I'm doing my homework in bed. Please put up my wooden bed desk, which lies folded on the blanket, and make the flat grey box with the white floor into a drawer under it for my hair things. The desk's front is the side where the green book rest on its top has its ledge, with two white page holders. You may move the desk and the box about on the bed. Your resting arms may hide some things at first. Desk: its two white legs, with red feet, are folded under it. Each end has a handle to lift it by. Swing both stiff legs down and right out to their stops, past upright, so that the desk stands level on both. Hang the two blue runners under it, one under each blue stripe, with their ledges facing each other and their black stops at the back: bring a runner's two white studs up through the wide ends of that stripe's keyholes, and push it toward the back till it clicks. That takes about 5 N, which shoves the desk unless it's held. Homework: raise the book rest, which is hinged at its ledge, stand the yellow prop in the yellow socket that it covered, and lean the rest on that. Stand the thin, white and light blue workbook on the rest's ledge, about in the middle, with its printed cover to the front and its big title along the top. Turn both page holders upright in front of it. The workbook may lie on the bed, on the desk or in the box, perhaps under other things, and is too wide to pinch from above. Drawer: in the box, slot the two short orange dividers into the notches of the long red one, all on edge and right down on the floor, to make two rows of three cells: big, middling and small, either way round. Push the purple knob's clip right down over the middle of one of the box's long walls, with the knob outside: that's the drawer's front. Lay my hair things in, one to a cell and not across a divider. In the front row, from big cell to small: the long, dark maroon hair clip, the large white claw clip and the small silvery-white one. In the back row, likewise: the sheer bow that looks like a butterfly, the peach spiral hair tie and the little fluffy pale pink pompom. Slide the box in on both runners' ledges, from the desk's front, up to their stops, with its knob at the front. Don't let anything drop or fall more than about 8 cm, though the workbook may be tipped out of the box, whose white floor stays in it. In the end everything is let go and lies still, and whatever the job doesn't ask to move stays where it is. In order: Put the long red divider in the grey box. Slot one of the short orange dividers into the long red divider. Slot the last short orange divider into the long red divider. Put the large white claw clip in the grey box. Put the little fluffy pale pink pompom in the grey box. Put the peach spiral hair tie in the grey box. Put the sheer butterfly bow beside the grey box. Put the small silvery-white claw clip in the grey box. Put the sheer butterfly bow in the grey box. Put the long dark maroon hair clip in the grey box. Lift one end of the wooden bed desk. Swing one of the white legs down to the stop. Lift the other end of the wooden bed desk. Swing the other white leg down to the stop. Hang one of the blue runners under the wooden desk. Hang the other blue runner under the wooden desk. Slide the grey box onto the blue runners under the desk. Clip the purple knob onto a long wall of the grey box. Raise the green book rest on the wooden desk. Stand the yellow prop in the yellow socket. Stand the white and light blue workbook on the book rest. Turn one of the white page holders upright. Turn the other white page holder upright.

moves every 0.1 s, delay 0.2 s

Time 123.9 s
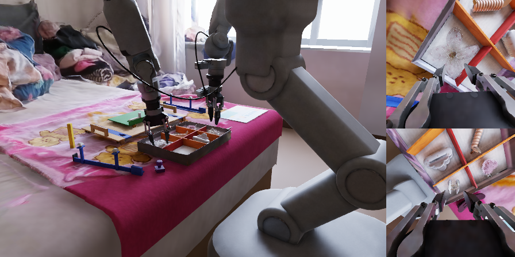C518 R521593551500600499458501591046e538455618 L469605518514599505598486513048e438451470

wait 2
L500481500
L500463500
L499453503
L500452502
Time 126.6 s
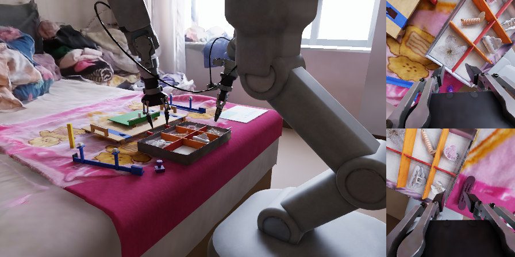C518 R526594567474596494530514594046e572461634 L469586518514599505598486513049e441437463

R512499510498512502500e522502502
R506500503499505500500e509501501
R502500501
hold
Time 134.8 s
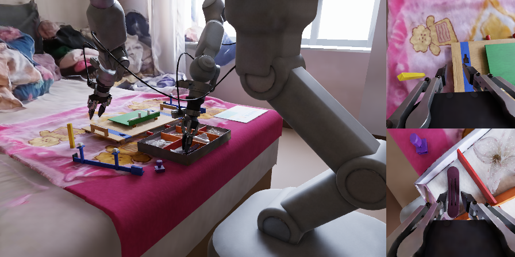C518 R492607509481595475466518592036e526482602 L398589557461587531562500578037e438459469

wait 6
R501485502
R502470503
R501461502
R501461500
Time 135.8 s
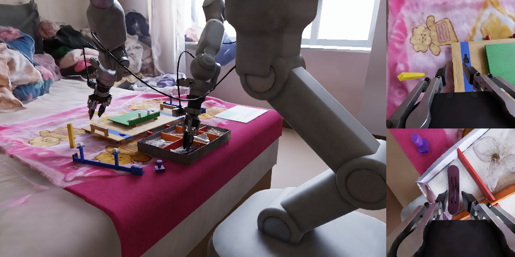C518 R492602510481595475467518593037e527479604 L397589557461587531562500579037e438459469

R505477514501502501540
R509493527501505502540
R514501534502506501532
R510500522501504501514
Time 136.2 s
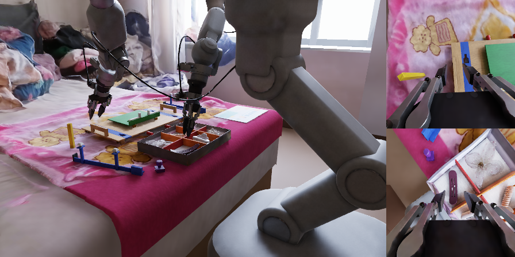C518 R494592516479595476470517594066e530472610 L397589557461587531562500579037e438459469

R508500521501504501505
R510501529501506501500
R512501535502507501500
R509500522501504501500
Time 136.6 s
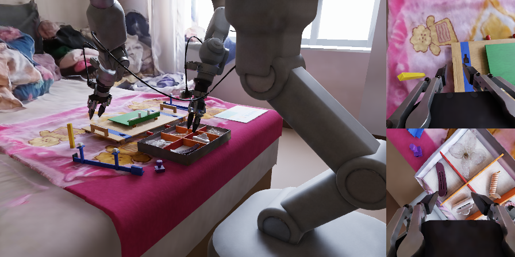C518 R498593527476595479477515596080e537470616 L397589557461587531562500579037e438459469

R509500521501503501500e509487508
R510500529501505502500e512484510
R512501536502507501500
R509501523501504500500
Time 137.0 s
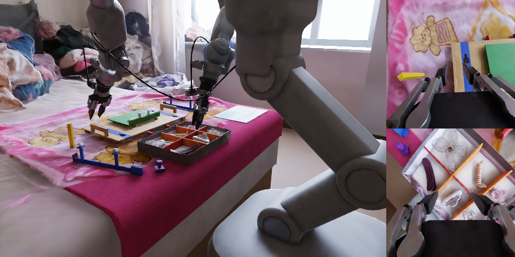C518 R501593538472594483484513598080e544467622 L397589557461587531562500579037e438459469

R508500522501504501500
R509500529502506502500e513486508
R513501535502507501500e515484509
R509500523501504501500
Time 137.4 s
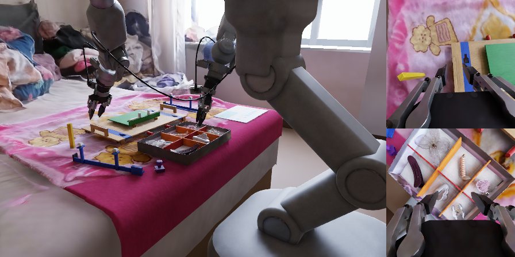C518 R505594550469594487492511599080e551463626 L397589557461587531562500579037e438459469

R508500524501504501500
R510500528501505501500
R512501535502507501500
R508500522501504501500
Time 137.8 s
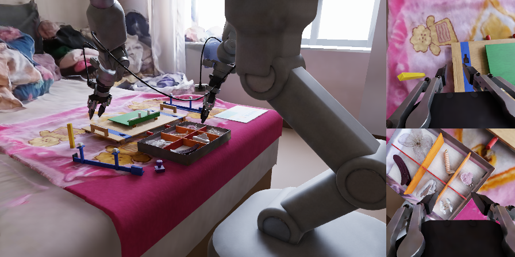C518 R509594561467594491499509600080e557459629 L397589557461587531562500579037e438459469

R508500522501504501500e512491504
R508500529501506502500e517490505
R512501536502507501500
R508501524502505501500
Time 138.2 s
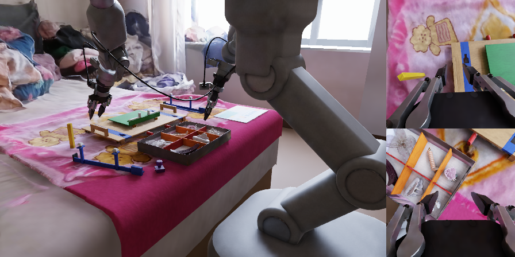C518 R513595572465593495506508600080e565457632 L397589557461587531562500579037e438459469

R506500524502504501500
R509501530501505502500
R511501537502507502500
R508501525501505501500
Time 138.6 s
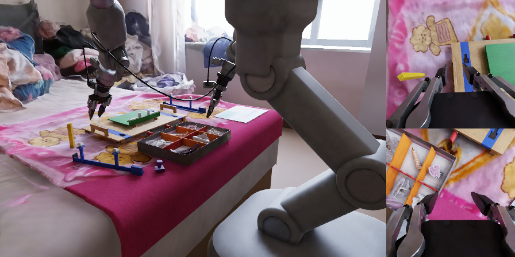C518 R516595583463593499513506599080e573454634 L397589557461587531562500579037e438459469

R506500523501505501500
R508500531502506501500
R511501537502507502500
R506500525501504502500
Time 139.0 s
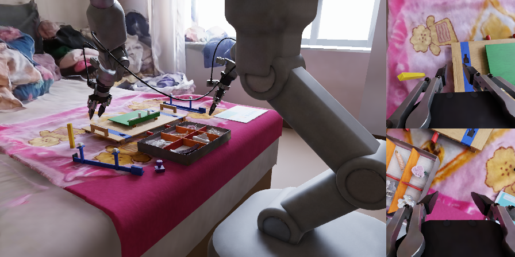C518 R520596595462592504521505598080e581453636 L397589557461587531562500579037e438459469

R507501525502504501500
R508500531502506501500
R511501537502507501500
R506500525501505501500
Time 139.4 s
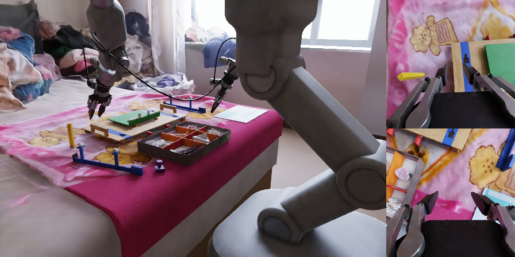C518 R524596606460591508528503596080e589451636 L397589557461587531562500579037e438459469

R506500525502505501500
R508500531502506502500
R511501537502507502500
R507500526501505501500
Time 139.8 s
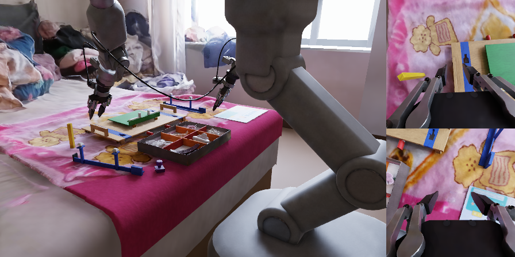C518 R527597617460591513535502593080e596450636 L397589557461587531562500579037e438459469

R506500525501505501500
R509500531502506502500
R512501538502507502500
R507500525501504501500
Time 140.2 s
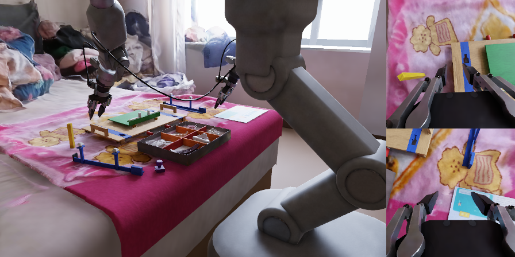C518 R531597629459589518543502590080e602450635 L397589557461587531562500579037e438459469

R507500526502505501500
R509500531502506501500
R511501535502507501500
R507500525501505501500
